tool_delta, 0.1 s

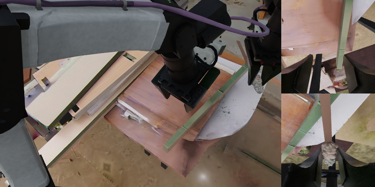R 286 494 398, -7 100 1, 99 7 -10, 28. L 70 460 315, 25 94 22, 72 -3 -69, 60. Camera 551, -4 81 59, 100 5 0

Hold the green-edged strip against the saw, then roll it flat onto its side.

R501507487502504496472 L515520510496502502499
